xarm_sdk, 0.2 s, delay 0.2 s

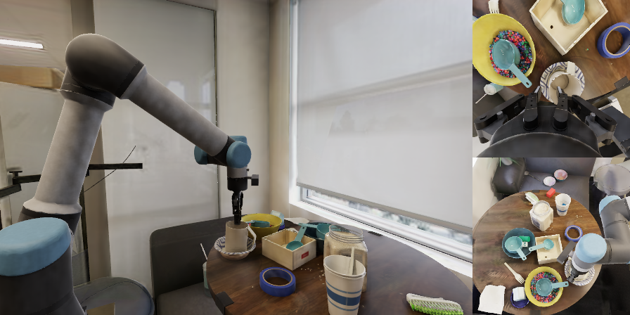R 535 195 117, 1 0 -100, -54 -84 0, 36. Camera 161 -549 409, 44 89 -8, 90 -44 -1
arm.set_servo_cartesian([534.6, 195.1, 116.9, -179.7, -0.2, -33.0])
arm.set_gripper_position(357)

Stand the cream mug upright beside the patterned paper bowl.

arm.set_servo_cartesian([534.8, 194.4, 103.6, -179.9, 0.1, -33.1])
arm.set_gripper_position(0)
